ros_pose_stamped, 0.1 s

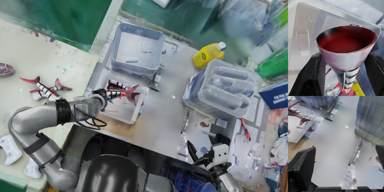R 167 -280 212, 74 33 -59, 37 -93 -5, 80. L 278 93 82, 42 -14 -89, 89 27 38, 48. Camera 151 30 843, 21 -13 -97, 16 -97 16
right_pose: {position: {x: 0.1666, y: -0.2799, z: 0.2116}, orientation: {x: -0.877, y: -0.155, z: -0.441, w: 0.108}}
right_gripper: {position: 0.0798}
left_pose: {position: {x: 0.2780, y: 0.0934, z: 0.0819}, orientation: {x: 0.598, y: 0.768, z: 0.076, w: 0.216}}
left_gripper: {position: 0.0475}

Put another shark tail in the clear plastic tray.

right_pose: {position: {x: 0.1665, y: -0.2797, z: 0.2116}, orientation: {x: -0.877, y: -0.156, z: -0.441, w: 0.108}}
left_pose: {position: {x: 0.2865, y: 0.0873, z: 0.0823}, orientation: {x: 0.633, y: 0.743, z: 0.079, w: 0.202}}
left_gripper: {position: 0.0040}
